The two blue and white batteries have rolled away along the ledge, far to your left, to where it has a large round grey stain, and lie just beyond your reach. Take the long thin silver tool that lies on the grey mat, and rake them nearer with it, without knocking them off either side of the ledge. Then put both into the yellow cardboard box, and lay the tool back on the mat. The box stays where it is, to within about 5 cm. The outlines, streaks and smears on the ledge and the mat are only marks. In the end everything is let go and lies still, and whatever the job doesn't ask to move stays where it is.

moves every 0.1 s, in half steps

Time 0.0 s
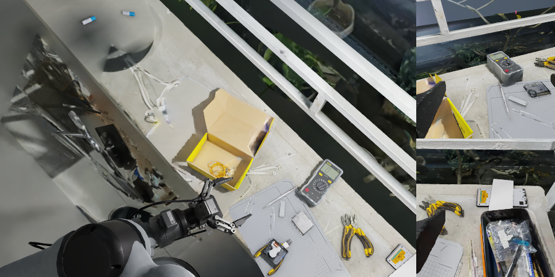C569 R611738238561556556568499427101e539703106 L525741306586528542544502410101e384686238

L511522497497498506460
L523544494494496511460
L531552492491494511460e517548523
L534556492490494513466e518552530
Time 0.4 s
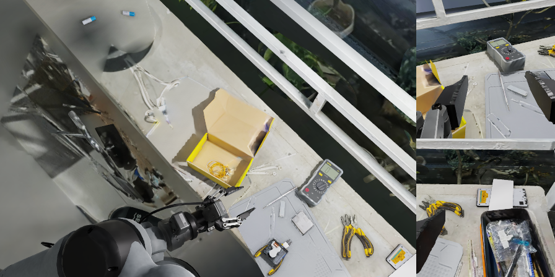C569 R611738238561556556568499427101e539703106 L529751305582537544547501412054e387692239

L535556487490496513477
L535554490491496511489
L534556494491494511500e532556521
L533554499493494513500e532556530
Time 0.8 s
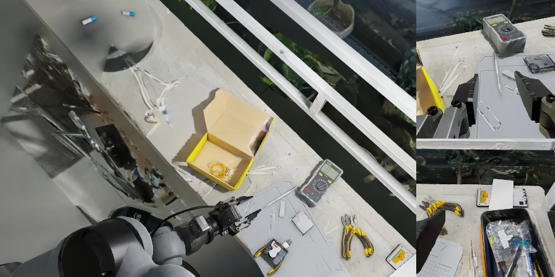C569 R611738238561556556568499427101e539703106 L535763304575548545551500414038e393703242

L524532496496498507500
L521526502494498506500
L518534504494498508500e523532526
L520530506496496507500e521532533
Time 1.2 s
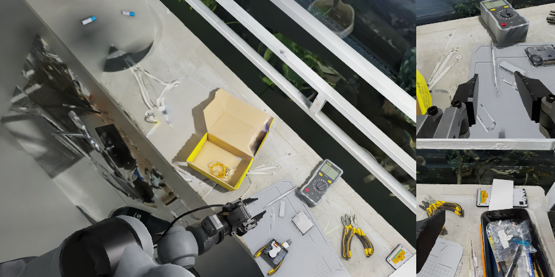C569 R611738238561556556568499427101e539703106 L539770305571554544553500415038e398710246

L514522503
L513516501497500503500
L510518504497500506500
L510514504e510516524
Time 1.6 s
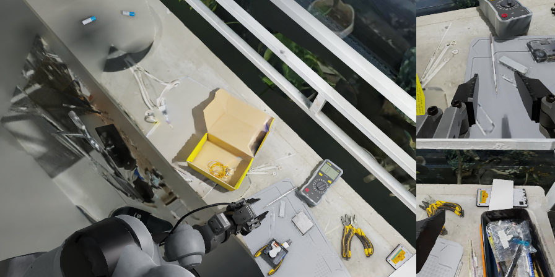C569 R611738238561556556568499427101e539703106 L541773305569558543553500415038e401714249

L510512504499498501500e508512528
L508512503499498504500
L508512503
L508512503497500503500
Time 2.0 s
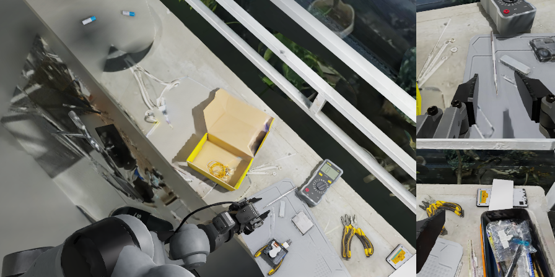C569 R611738238561556556568499427101e539703106 L542776306567560543554500416038e402716252

L504510501e504506518
L503500503e500502517
hold
hold
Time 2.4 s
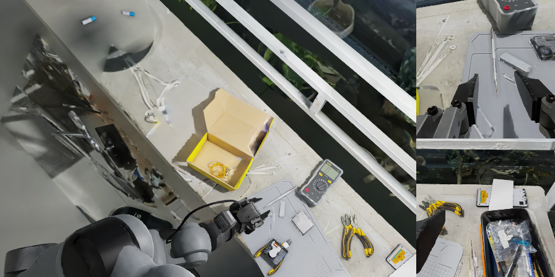C569 R611738238561556556568499427101e539703106 L542777306567561543554500416038e403717254

hold
L504504501501500499482
L507508504501500499482
L506512506500500500488
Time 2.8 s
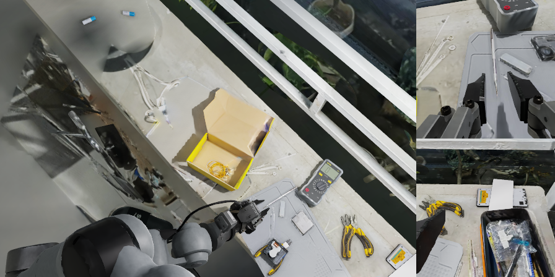C569 R611738238561556556568499427101e539703106 L543778307567560543554500416022e403717255

L507510504
L507510504e506508525
L507508504e504506527
L507510504
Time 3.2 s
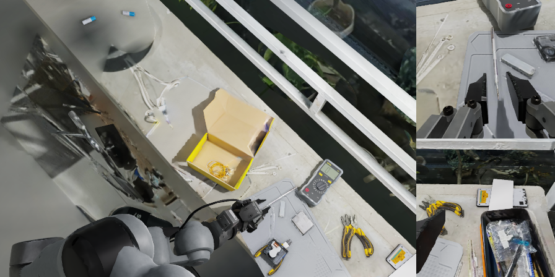C569 R611738238561556556568499427101e539703106 L545779308567560543554500416020e404718258

L508512503
L507510504
L507508504
L507510504
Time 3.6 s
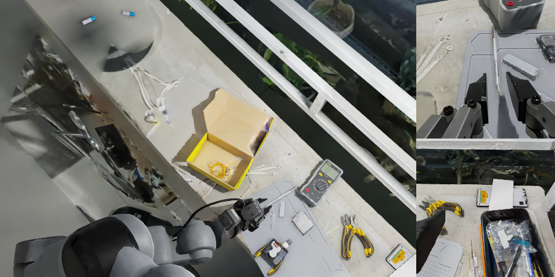C569 R611738238561556556568499427101e539703106 L546781309567560543554500416020e406719259

L506510503e506504517
L508510503e506506520
L508512506
L507510504
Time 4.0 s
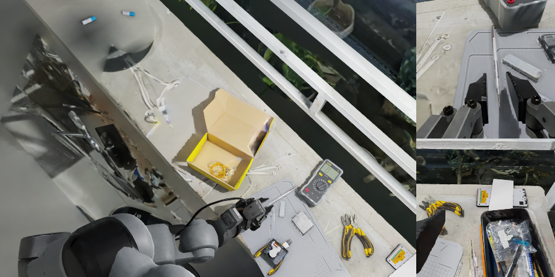C569 R611738238561556556568499427101e539703106 L547783310567560543554500416020e407720261

L501510501
L501510499
L501512499
L501510499
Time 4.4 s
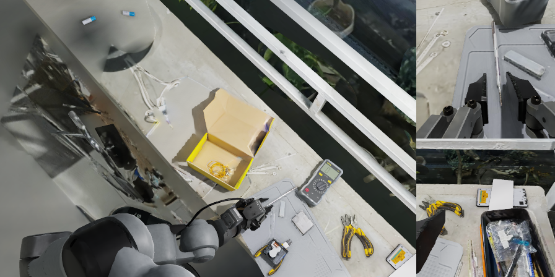C569 R611738238561556556568499427101e539703106 L547785310567560543554500416020e408721261

L501510499
L501510499
L501510499
L501510499
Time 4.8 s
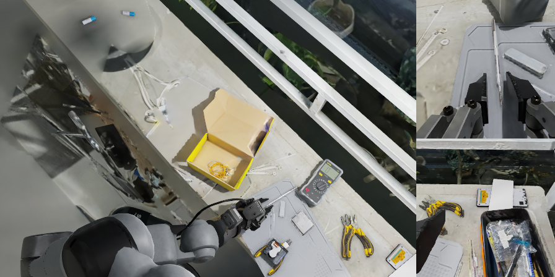C569 R611738238561556556568499427101e539703106 L548786310568560543554500416020e408721261

L499514499
L497516497
L500500500500500500500
hold
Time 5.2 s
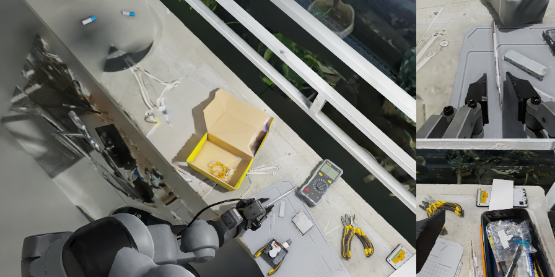C569 R611738238561556556568499427101e539703106 L548786310568559544554500416020e408721261

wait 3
L500504500
L500506500
L500506500500500500495
L500504500500500500495
L497504500500500500494
L497504500500500500494
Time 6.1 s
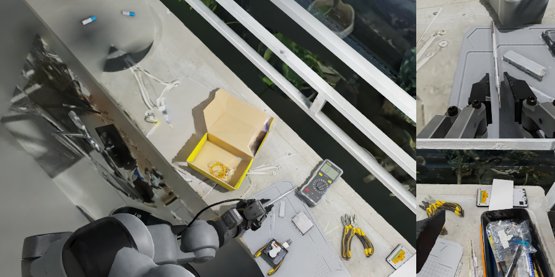C569 R611738238561556556568499427101e539703106 L548787310568558544554499416014e408721261

L497504500500500500495
L497504500500500500495
L497504500501500501495
L499504499500500503495
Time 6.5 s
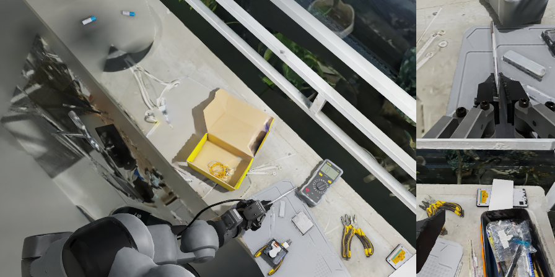C569 R611738238561556556568499427101e539703106 L549787310569558543554499416004e408721261

hold
hold
hold
hold
L499502501500500500507
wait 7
L496476504
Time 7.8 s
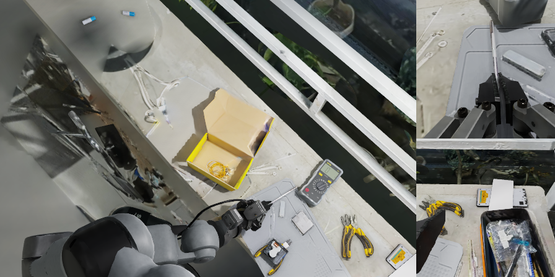C569 R611738238561556556568499427101e539703106 L548787310568559543554500416003e408721262

L496452507
L497436523504512504500
L500436537507524507500
L497440551511530509500
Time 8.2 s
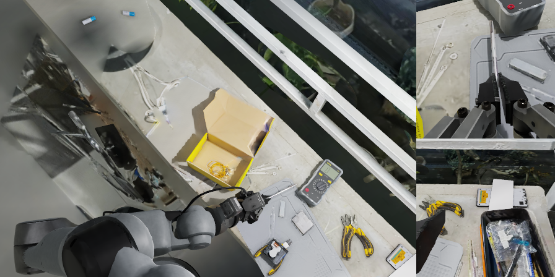C569 R611738238561556556568499427101e539703106 L546779313569563536543504410004e404716272

L498444552513532510500
L497450557511534511500e485440630
L498452558510534510500e490426637
L494456562511534511500
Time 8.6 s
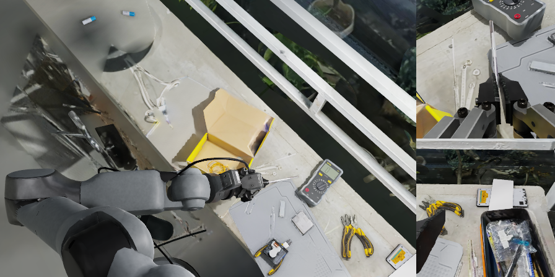C569 R611738238561556556568499427101e539703106 L544771323570568521518512402004e401704296

L491460562508532514500
L490462569507528513500
L491460571507526513500e517398602
L487466569504522513500e519394593
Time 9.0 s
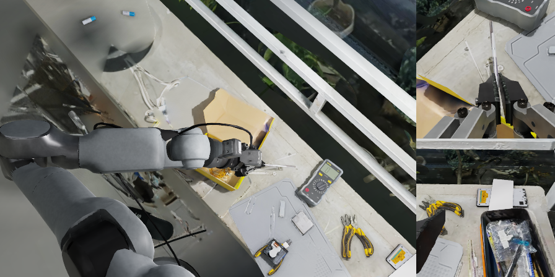C569 R611738238561556556568499427101e539703106 L541765335565575509497515401004e403686316

L486466568503520514500
L480472562499516513500
L481470566499512510500
L477474568497508511500e520432537
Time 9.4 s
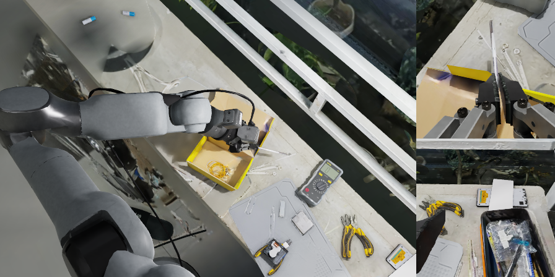C569 R611738238561556556568499427101e539703106 L536760347558582500484511402004e406672326

L476474566497504511500e520438531
L471480565499504510500
L471482559497502508500
L469482562499500510500
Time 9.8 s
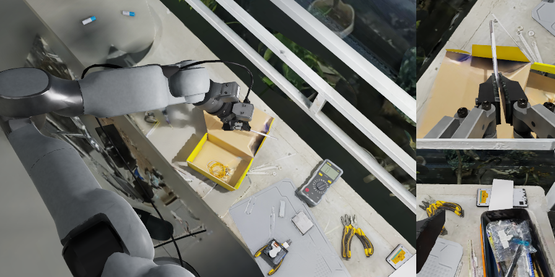C569 R611738238561556556568499427101e539703106 L530757359551586496481507402004e409663331

L469480562499500510500
L469480559500500508500
L467482558501500510500
L463484556503500511500
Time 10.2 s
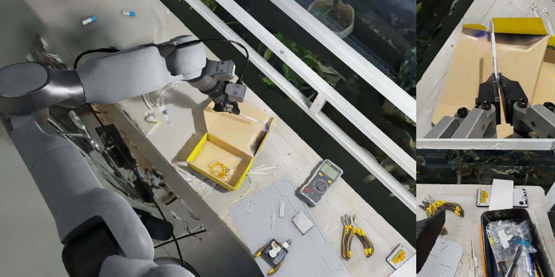C569 R611738238561556556568499427101e539703106 L522754371543590496481505402004e410662332

L466480556504500510500e507492507
L464482555506502511500
L464482555506502511500
L466484554506502511500
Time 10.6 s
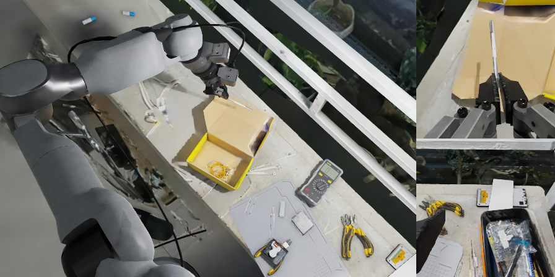C569 R611738238561556556568499427101e539703106 L513751382534594499479506402004e412662333

L463486551508502514500
L464486549510500513500
L464486549510502513500
L460490551510502516500
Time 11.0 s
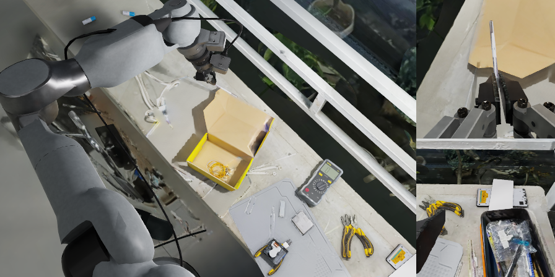C569 R611738238561556556568499427101e539703106 L503749393523597505477511403004e413664334

L462490549511502517500
L462490547513502516500
L463492545514504517500
L459496546514506520500
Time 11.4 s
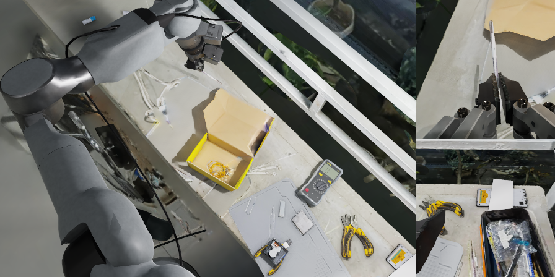C569 R611738238561556556568499427101e539703106 L493748404509598515474517405004e415665335

L463498545513506518500
L460500545513508518500
L459502544514508520500e507494504
L456504544515510521500e504492504
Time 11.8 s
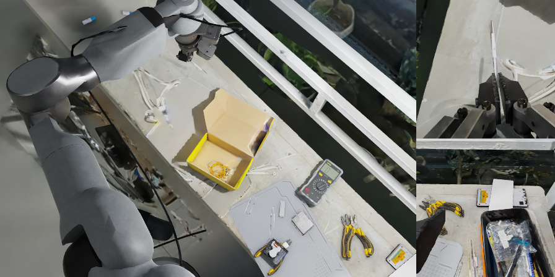C569 R611738238561556556568499427101e539703106 L484749413495597525467522408004e418666336

L453504544515512521500
L453506544515512521500
L453506544517512523500
L455508542515514521500
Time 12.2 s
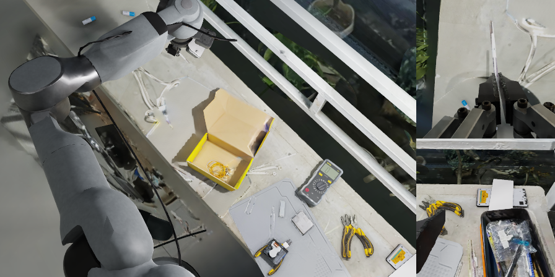C569 R611738238561556556568499427101e539703106 L473750423483591538455527415004e418666336

L456512541514516523500
L452514542515516524500
L455516539514518523500
L452518537513518524500
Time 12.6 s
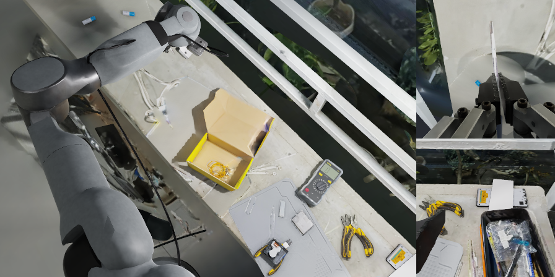C569 R611738238561556556568499427101e539703106 L463752433473582551441528424004e418666336

L450516538514518526500
L450516538514520526500
L450518538514520526500
L448516538515520524500
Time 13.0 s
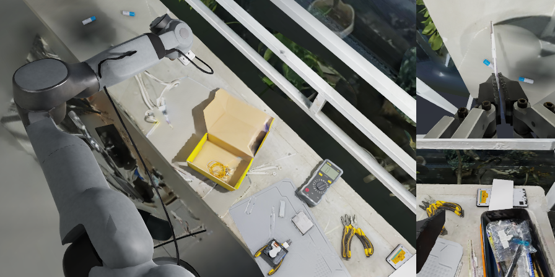C569 R611738238561556556568499427101e539703106 L453754442467569564427524437003e417666335

L448518538514522523500
L448518538514522526500
L446518539514522526500
L452520539513522524500
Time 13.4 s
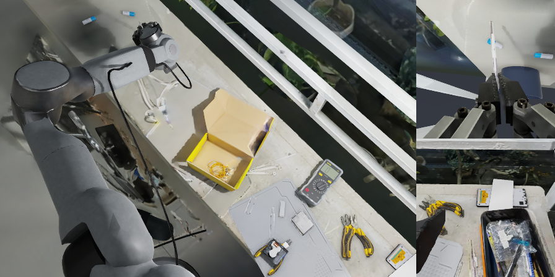C569 R611738238561556556568499427101e539703106 L443756452468555577414517452003e416666335

L450520538513522524500
L470516521507514513500
L472514517506510511500
L479510524508514514500
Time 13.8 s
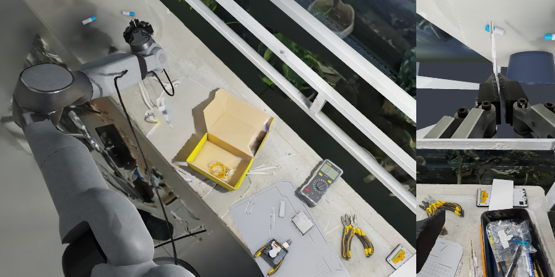C569 R611738238561556556568499427101e539703106 L436758458472545585407511464003e416668334

L473516521506514514500
L483514514503510508500
L484508513504508507500
L489508511504508507500
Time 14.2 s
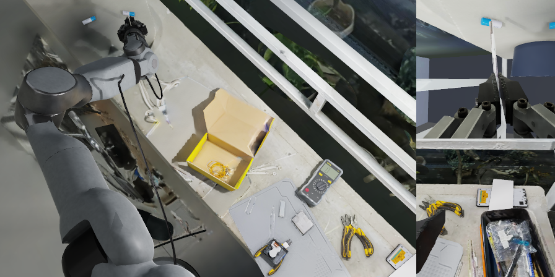C569 R611738238561556556568499427101e539703106 L432760462475540588405506471003e416670334

L489510508501506507500
L491508508501506507500
L493506507503506506500e497516494
L493508507503506506500e497518494
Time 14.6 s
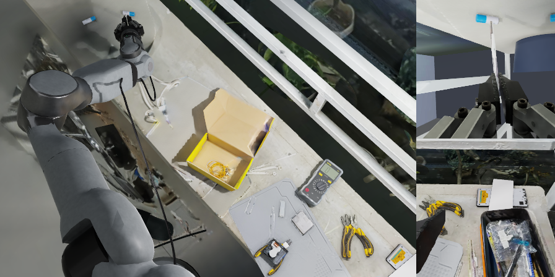C569 R611738238561556556568499427101e539703106 L430761464477536590403502475003e416673334

L493508507501506504500
L496504504
hold
L506504500
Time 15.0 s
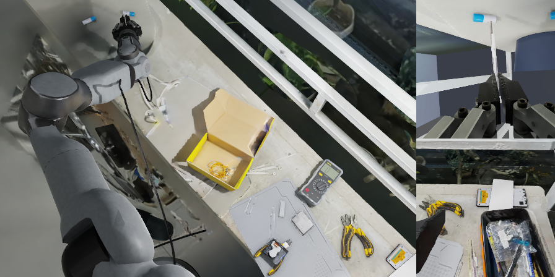C569 R611738238561556556568499427101e539703106 L429761465478535591403500476003e416674333

L506504500
L504502499
hold
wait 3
L497502523504500501500
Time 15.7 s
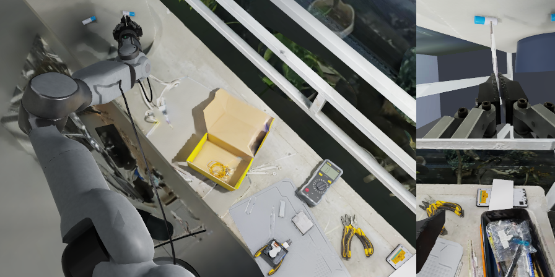C569 R611738238561556556568499427101e539703106 L429762466479535591403500477003e417675333

L493506544507498501500
L486508554508496500500
L483502559510496501500
L480508548508496503500
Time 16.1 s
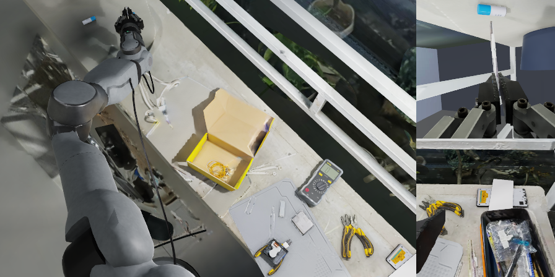C569 R611738238561556556568499427101e539703106 L429764476478530593403500477003e426686334

L481514532507496501500
L486522517
L489524508
L492514491
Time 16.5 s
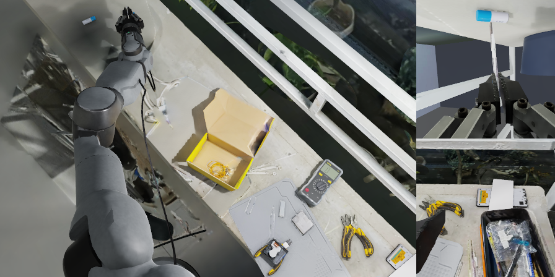C569 R611738238561556556568499427101e539703106 L428768479477528593403501476003e435693334

L494502477
L500500469497500500500
L506502463
L510504459496502499500
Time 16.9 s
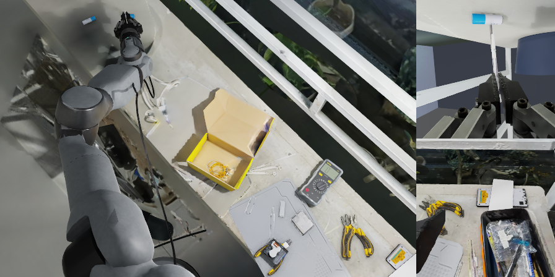C569 R611738238561556556568499427101e539703106 L427768473476529593403501475003e427689333

L510506456494502500500
L507504473
L507504476
L502500473497500500500
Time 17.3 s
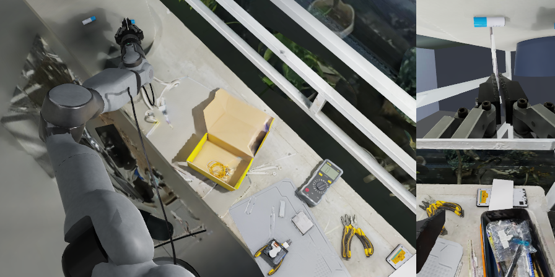C569 R611738238561556556568499427101e539703106 L428768467477531592403500475003e422684332

L502502473
L503500486
L503502486499502499500
L499500484
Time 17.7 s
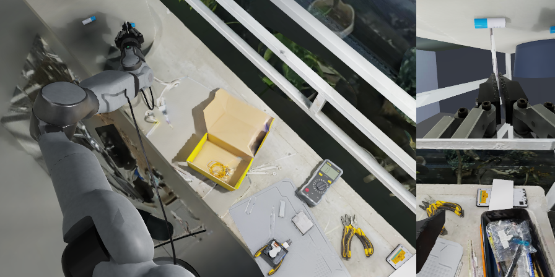C569 R611738238561556556568499427101e539703106 L429768463478532592403501476003e419681332

L499500484497500500500
L501502484
L501500484e486498491
L499502487e486500491
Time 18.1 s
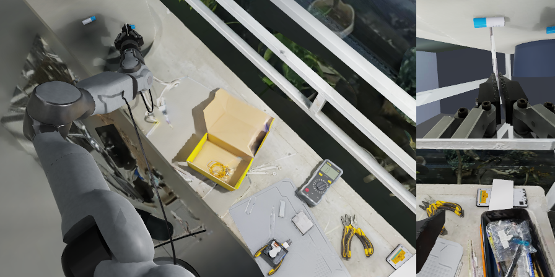C569 R611738238561556556568499427101e539703106 L429768461478533592403500476003e417679331

L497502492
L499502496
hold
hold
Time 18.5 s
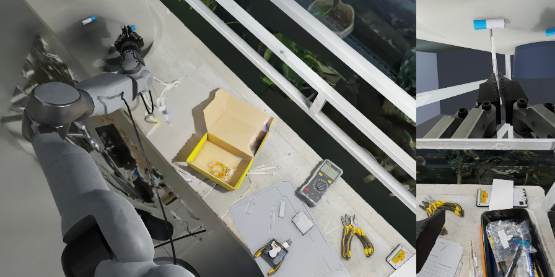C569 R611738238561556556568499427101e539703106 L429768460478533592403500476003e416680331

hold
L507500504497490500500
L518500510497482500500
L527498496500490497500
L514500477
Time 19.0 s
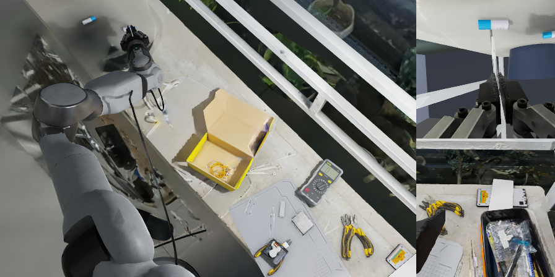C569 R611738238561556556568499427101e539703106 L431768459471534589405501468003e419682332

L503500463497500500500
L504502456494500500500
L509502455494502497500
L510504453494502497500
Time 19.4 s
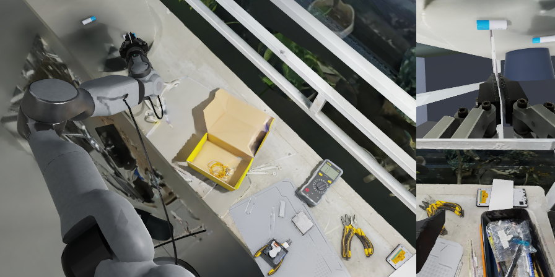C569 R611738238561556556568499427101e539703106 L432768451470537588405501468003e415676331

L509504455e479478493
L510504453494502500500e482480493
L501482484
L496458516
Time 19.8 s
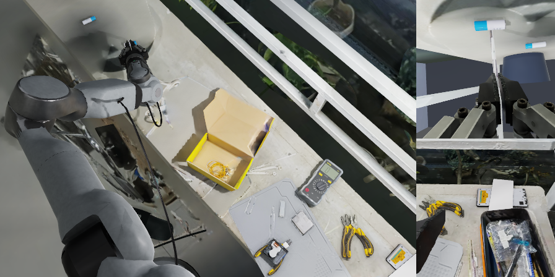C569 R611738238561556556568499427101e539703106 L432766445471540587405500468003e412671331

L472462534501498499500
L453484532499498499500
L436496529496496499500
L432492531
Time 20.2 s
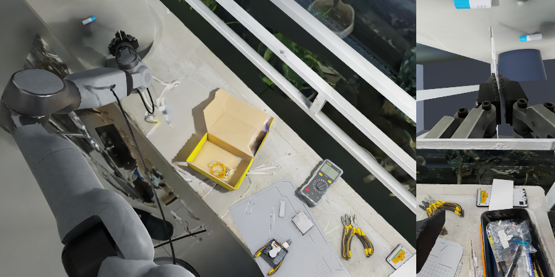C569 R611738238561556556568499427101e539703106 L423763451470543586406501467003e411666331

L433490532499496501500
L433496529496496501500
L435494531497496500500
L433492529497496500500
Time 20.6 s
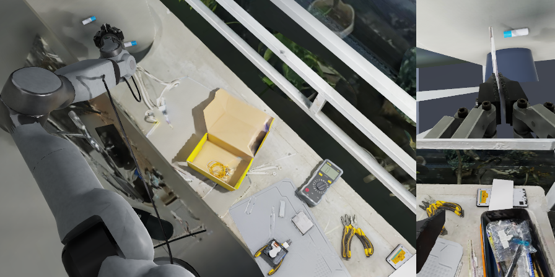C569 R611738238561556556568499427101e539703106 L411763457469545584406500465003e410666331

L459494518
L465496515e497512494
L466500517499498499500
L459500515
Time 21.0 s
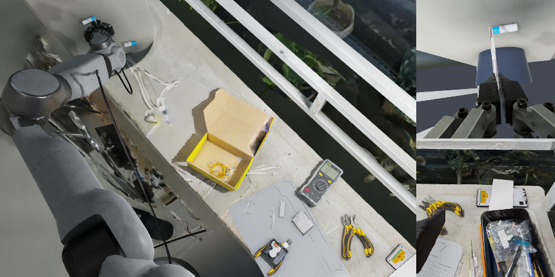C569 R611738238561556556568499427101e539703106 L403762460468546583407500463003e410667331

L473496513
L479498510499498499500
L483500508
L484498510
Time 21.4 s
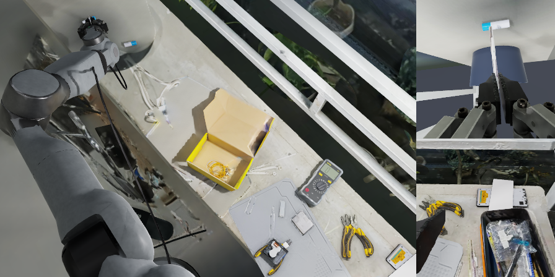C569 R611738238561556556568499427101e539703106 L399762462467547582407500462003e410668331

L486500508
L487500507
L487500507500498500500
L487500507
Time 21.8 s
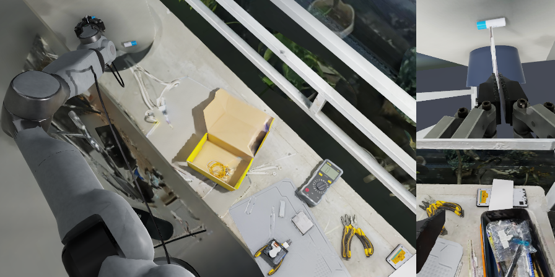C569 R611738238561556556568499427101e539703106 L396762463467547582408500462003e411670330

L491500506
L497498503
hold
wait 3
L497506520508500503500
